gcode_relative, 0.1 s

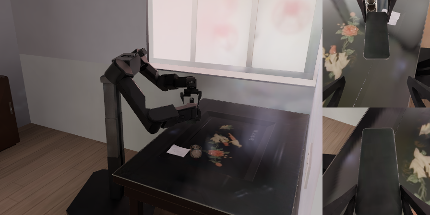R 528 -34 143, -6 70 -71, 100 8 0, 67. L 511 147 193, 7 -70 -71, -100 -9 -1, 99. Base. Camera 631 -1735 840, -16 93 -34, 99 17 0

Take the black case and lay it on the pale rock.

T1 G91 G1 X0.0 Y0.0 Z0.0 A0.0 B0.0 C0.0 S54.7
T2 G91 G1 X2.2 Y-9.2 Z-3.7 A0.0 B-0.3 C0.1 S99.2
M100 (base) 0.0 0.0 0.1
